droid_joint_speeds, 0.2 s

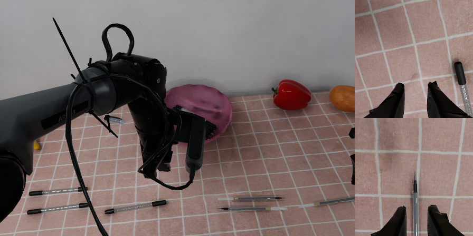R joints 2 104 -63 0 53 84, 320 -290 56, -2 0 -100, -99 -13 2, 17. L joints -28 119 -93 -4 63 71, 373 78 82, 5 -7 -100, -99 16 -6, 19. Camera 22 23 557, 70 4 -71, -1 -100 -7

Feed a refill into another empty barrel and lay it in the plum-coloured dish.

[0.00, 0.00, 0.00, 0.00, 0.00, 0.00, 0.82, -0.04, -0.16, 0.40, 0.06, -0.08, -0.49, 0.80]
